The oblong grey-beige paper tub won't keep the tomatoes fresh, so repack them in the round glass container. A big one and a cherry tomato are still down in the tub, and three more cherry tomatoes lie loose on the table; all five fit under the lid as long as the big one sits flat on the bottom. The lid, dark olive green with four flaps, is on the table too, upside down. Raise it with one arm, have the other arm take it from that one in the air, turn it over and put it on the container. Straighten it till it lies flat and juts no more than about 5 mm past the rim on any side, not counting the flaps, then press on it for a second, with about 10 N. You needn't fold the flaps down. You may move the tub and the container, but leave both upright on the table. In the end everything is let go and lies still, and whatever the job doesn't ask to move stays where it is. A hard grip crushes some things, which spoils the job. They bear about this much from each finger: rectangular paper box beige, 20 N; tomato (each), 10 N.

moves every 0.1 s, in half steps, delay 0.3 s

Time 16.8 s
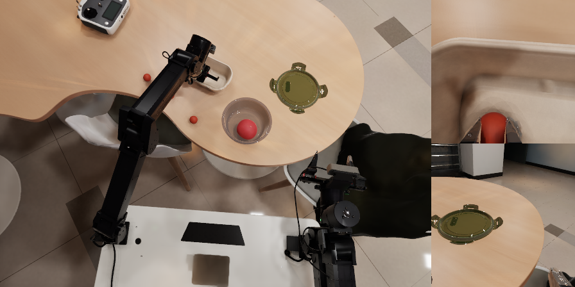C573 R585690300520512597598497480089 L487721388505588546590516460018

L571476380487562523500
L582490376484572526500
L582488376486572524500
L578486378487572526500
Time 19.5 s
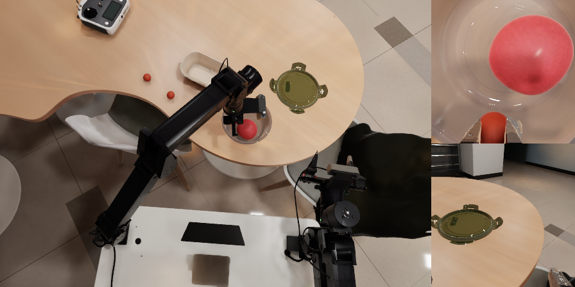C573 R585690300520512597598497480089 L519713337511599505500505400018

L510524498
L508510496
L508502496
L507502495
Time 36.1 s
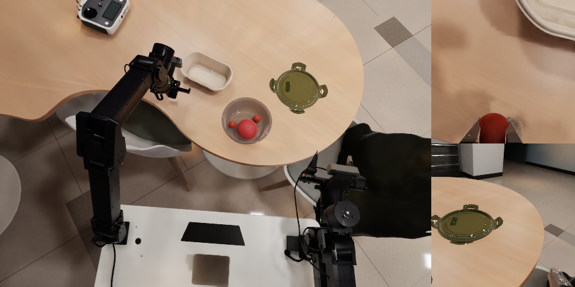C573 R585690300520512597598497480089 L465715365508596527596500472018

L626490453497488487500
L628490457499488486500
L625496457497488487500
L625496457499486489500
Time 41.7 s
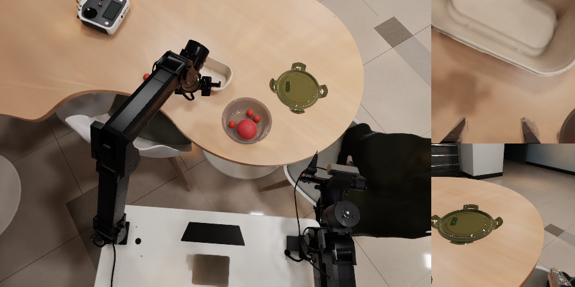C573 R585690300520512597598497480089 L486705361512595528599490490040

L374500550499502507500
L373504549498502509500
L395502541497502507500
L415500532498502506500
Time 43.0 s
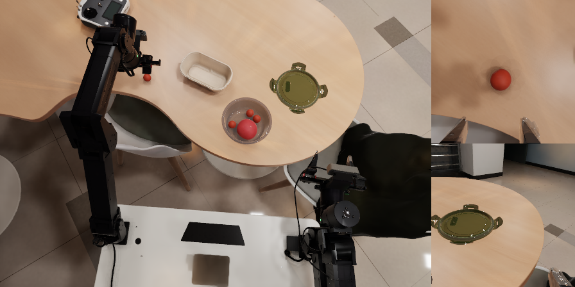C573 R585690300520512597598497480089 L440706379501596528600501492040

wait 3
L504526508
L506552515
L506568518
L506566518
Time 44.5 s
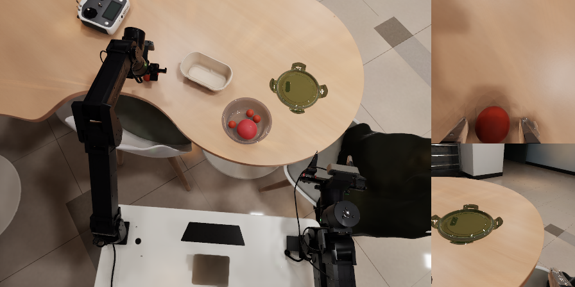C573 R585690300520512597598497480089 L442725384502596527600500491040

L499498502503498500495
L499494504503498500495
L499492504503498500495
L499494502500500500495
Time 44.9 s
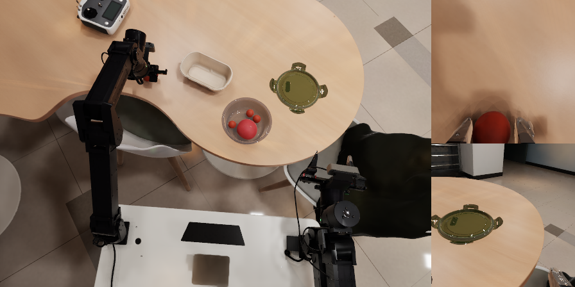C573 R585690300520512597598497480089 L442727384502596527600500491032

L499496502500500500495
L500498500500500500495
L500502497500500500495
L500502497500500500495
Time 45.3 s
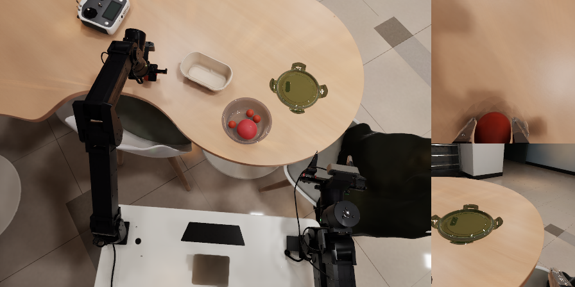C573 R585690300520512597598497480089 L442726385502596528600500491026

L502500501500500500495
L500498503500500500495
hold
L500506497
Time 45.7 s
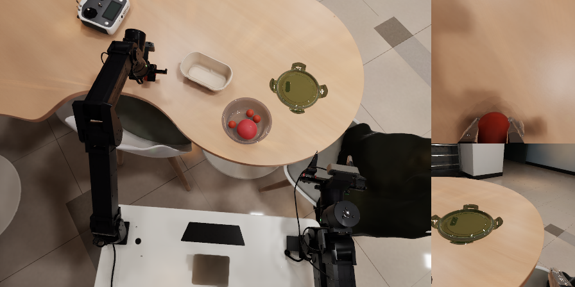C573 R585690300520512597598497480089 L442726384502596527600500491020

L500506497
L500506497499500502508
L500504497
hold
hold
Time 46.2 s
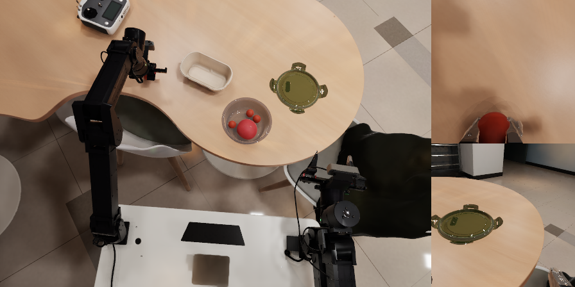C573 R585690300520512597598497480089 L442726385502596528600500491019

hold
L501450493503500500500
L500400484
L530374470507498498500
L561382457509498495500
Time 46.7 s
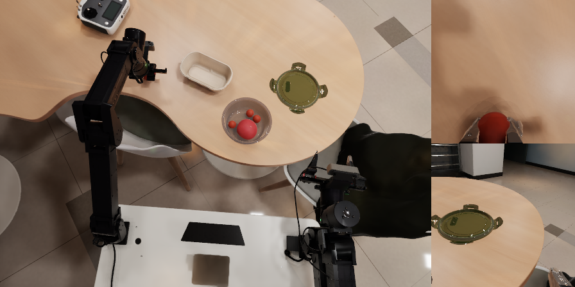C573 R585690300520512597598497480089 L442726384502596527600501492019

L601436442505496494500
L616476437502494494500
L620490440505492494500
L619486445508490493500
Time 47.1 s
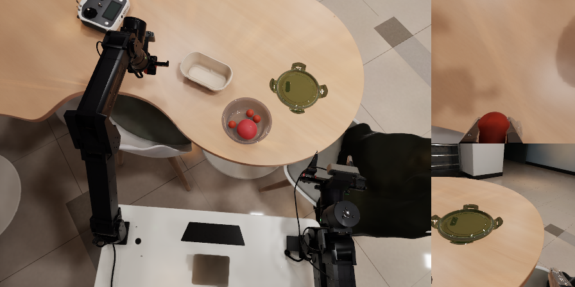C573 R585690300520512597598497480089 L449706378503595531600500492019

L618480449508490493500
L618482446508490493500
L616484445508490493500
L618484443508488493500
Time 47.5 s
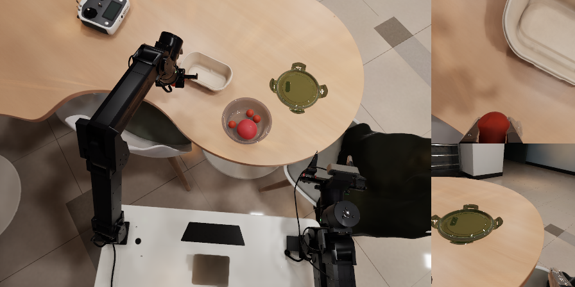C573 R585690300520512597598497480089 L473705366505595532600497494019

L616484445506488492500
L616484445505488494500
L613492442504490495500
L613494440504490495500
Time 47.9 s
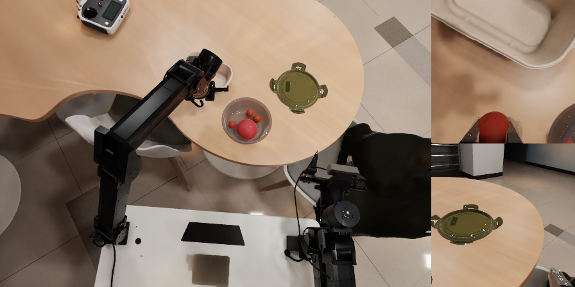C573 R585690300520512597598497480089 L497703354507593535600493498019

L593494452503490497500
L574494462503490497500
L534498481502492501500
L505498497
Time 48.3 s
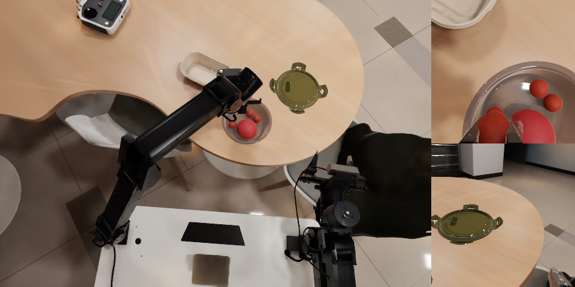C573 R585690300520512597598497480089 L520701343510592538599489501019

L493498505
L495498506
L496498505
L496498505
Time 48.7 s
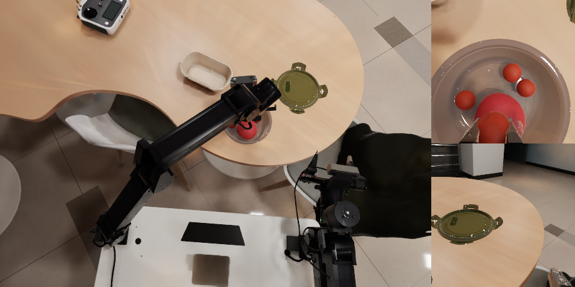C573 R585690300520512597598497480089 L528700339509592538599489504019

L496498505
hold
hold
hold
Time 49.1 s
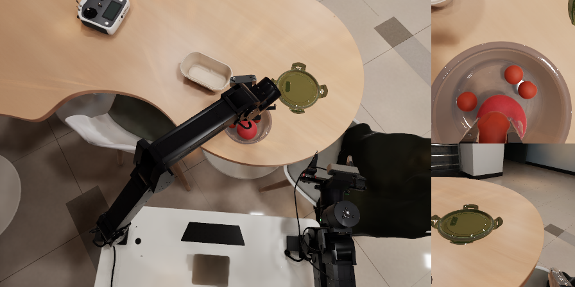C573 R585690300520512597598497480089 L527700339508592539599489504019

hold
hold
hold
L501530508501500506500
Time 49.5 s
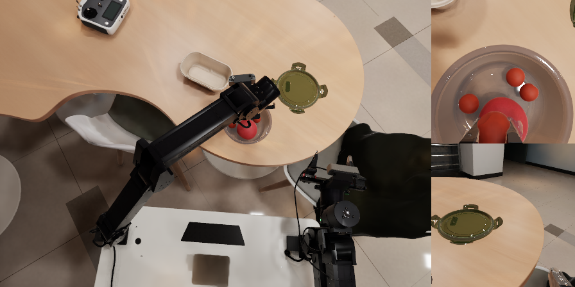C573 R585690300520512597598497480089 L526700340508592539599489505019

L501558518503500513500
L500574526503500513500
L499570527504500511500
L502556530503500505500
L503554528
L502546523
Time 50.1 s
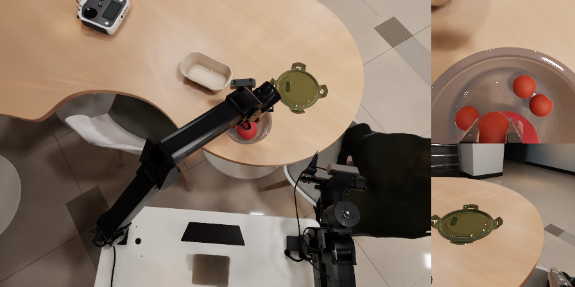C573 R585690300520512597598497480089 L527711342502592540600496505019

L502536520
L503520513
L503508505
L504502498
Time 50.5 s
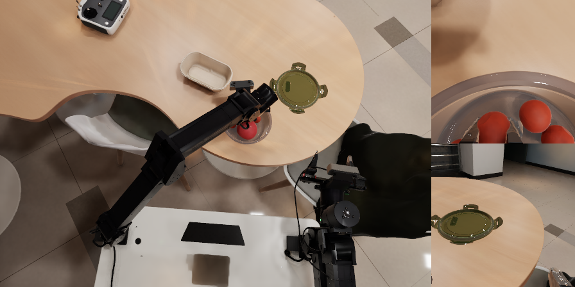C573 R585690300520512597598497480089 L526721347499591541600498506019

L504500498
L504500498500502500514
L504498498500502500514
L504500498500502500508
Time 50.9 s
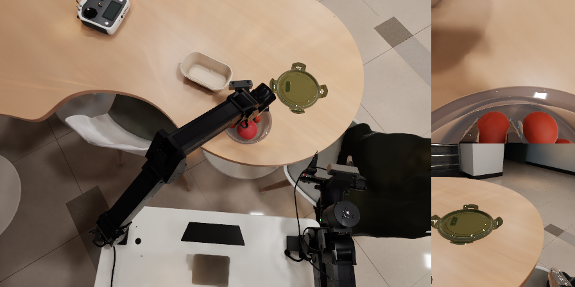C573 R585690300520512597598497480089 L526723349499591541600498506019

hold
hold
hold
hold
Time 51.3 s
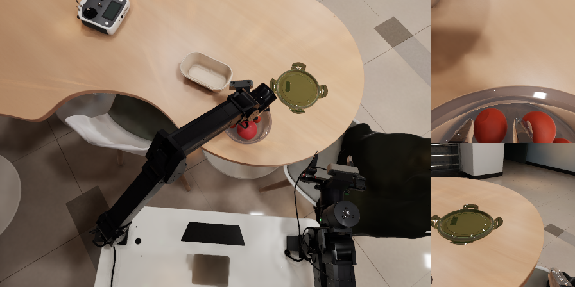C573 R585690300520512597598497480089 L526723348500591541600498506032

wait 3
R502512548477510515460 L499448479503500497500
R503524595456518532460 L498398458504500495500
R507514622453526539460 L480368445510502469500
R507506624456530542470 L460374447513504446500
R506520620449530544482 L448408469518506424518
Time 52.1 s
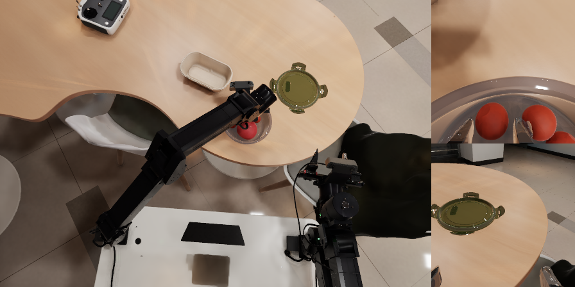C573 R585694305521527594598499478065 L526719346500591541600498504032

R505534612444530544494 L450432483519508415518
R504538606441528545500 L450446485521512414510
R501538604439526543500 L453442485523514411500
R499538600436526544500 L454440484522514410500
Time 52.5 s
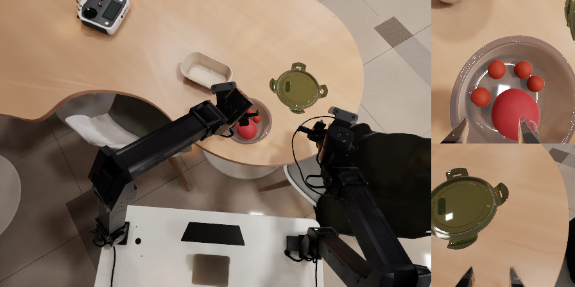C573 R586695331525561575591513460026 L517700335530584546594466501044

R497536596436526544500 L452438479522516410500
R497532570444522537500 L454436478522516415500
R497526549452518531500 L452434477521514420500
R496514515468510518500 L459438477520512431500
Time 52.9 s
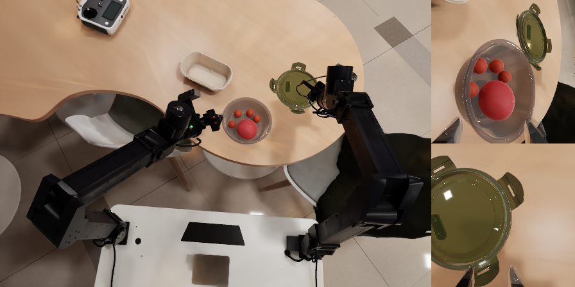C573 R587701356514589544579517441026 L504694330569552550564424491049

R496508489482504509500 L464444478518512440500
R498498483492502504500 L480460486512510463500
R499496492 L492470491509506482500
R499496492 L499482494505502494500
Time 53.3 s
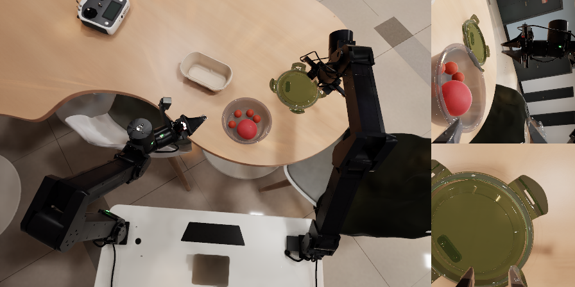C573 R587705367502598521570513430026 L494687327587511549524405480049

R501496493 L501494496
R499496494 L500496497
R500496497 L497496497
L498496499
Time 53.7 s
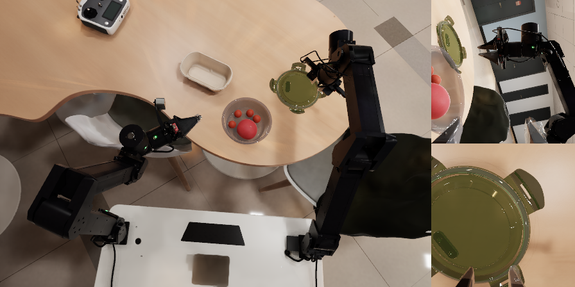C573 R587705366502598519570512429026 L492683326588500547512404476049

L500496497
hold
hold
hold
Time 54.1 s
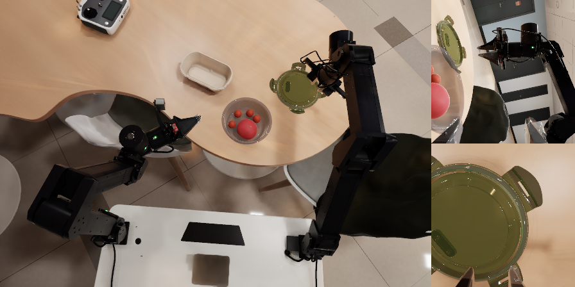C573 R587705366502598518569512429026 L492683326588499547512404476049

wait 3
R512524489487500500500
R524548476473500501500
R528574471468500502500
R522580469469498503500
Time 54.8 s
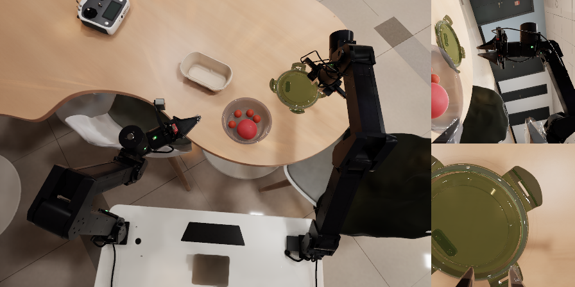C573 R587705366502598518569512429026 L492683325588499547512404476049

R511570483483498502500
R502566494492496501500
R500560500
R500554503
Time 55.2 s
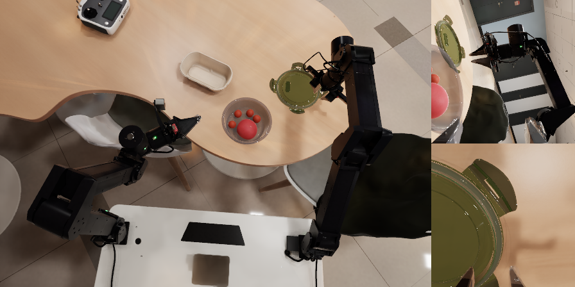C573 R592716362500600503568502426026 L492682325588499547512404476049

R500536500
R500522500
R498512499
R498510499
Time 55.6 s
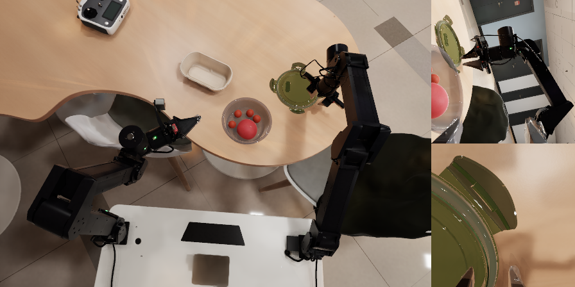C573 R592724361500600501568501427026 L492682325588499547511404476049

R500510497
R500512497
R498510499
R500508497
hold
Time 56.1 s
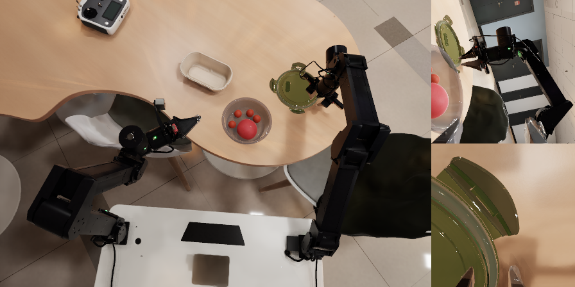C573 R592725361500600501568501427026 L492682325588499547511404476049

hold
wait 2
R499502502500500500475
R499500502500500500475
R500498500501500498488
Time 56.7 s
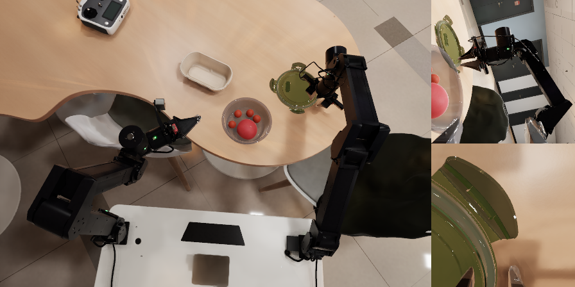C573 R593726361500600500569500427026 L492682325588499547511404476049

R500498500500500500490
R499498502500500500491
R500498500500500500491
hold
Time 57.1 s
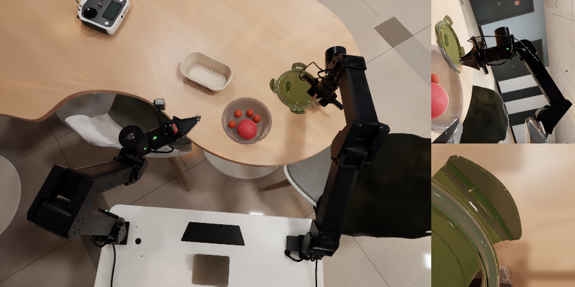C573 R592726361500600500569500427011 L492682325588499547511404476049

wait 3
R488452498508500499491 L511500506
R478404498517498498491 L522500510
R457374499523480498491 L527502517
R444374499524464496490 L526504519502498501500
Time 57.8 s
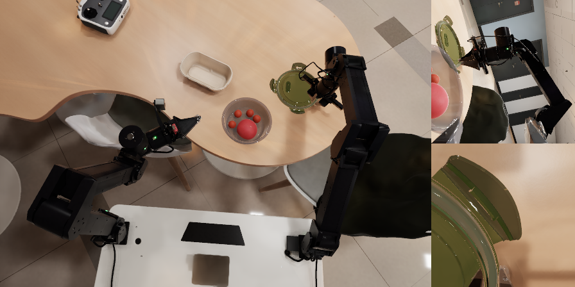C573 R592726361500600500569500428011 L492682325589499547511404476049

R432408492518444494490 L525502517
R427430492515432491491 L526500516
R427444495515426491491 L527502517
R427450495513424493491 L526506519502498501500
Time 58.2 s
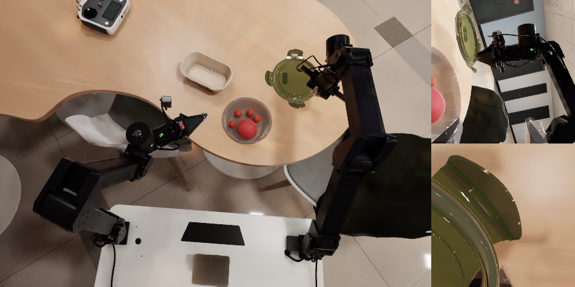C573 R584705360501599513579507439011 L497683327589499546511404475049

R428452496513424493491 L526506519
R426454496513424493491 L527504517
R426452496513426493491 L527502517503498503500
R427450495515426494491 L526504519
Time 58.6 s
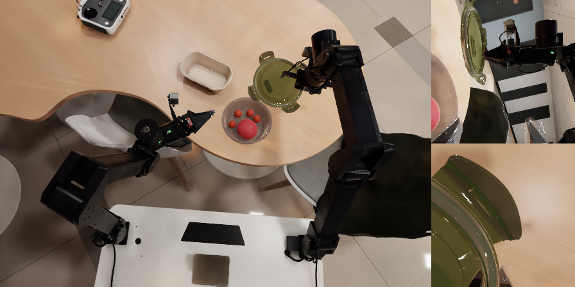C573 R569696357498598520598506481011 L502683330589498546511404475049

R440456495514438496490 L526506519
R451462497514448499491 L527508517
R473476499510470500491 L517506511
R489482501507488501491 L505506507
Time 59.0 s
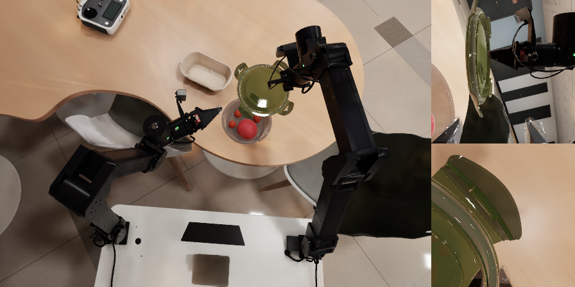C573 R556689356492597524596501527011 L508682333589498546511404473049

R496488505 L501504506
R499492504 L501504506
R499492504 L501504506
R499492504 L499504504
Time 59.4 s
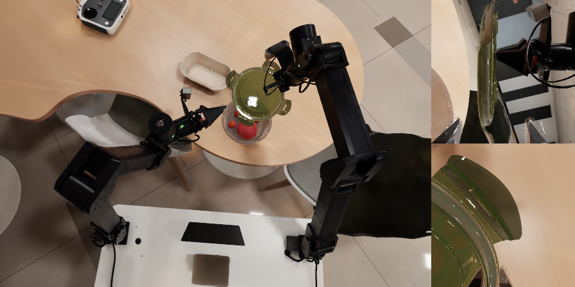C573 R551686354489596526590498543011 L510683334589498546512404473049

R499492504 L500504503
R499494502
R499496502
hold
